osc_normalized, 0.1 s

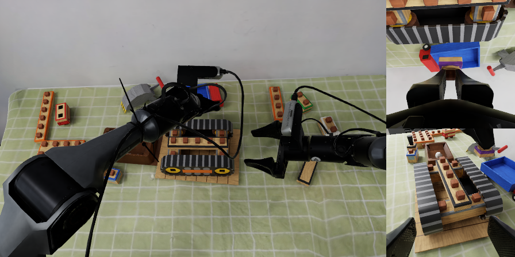R 342 -113 106, 26 88 -41, 96 -28 0, 77. L 462 36 127, 61 -6 -79, 9 100 -1, 12. Camera 13 -3 711, 54 5 -84, 1 -100 -5

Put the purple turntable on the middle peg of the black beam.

[0.000, 0.000, 0.000, 0.000, 0.000, 0.000, -0.55, -0.059, -0.008, 0.006, -0.004, -0.008, 0.019, 1.00]
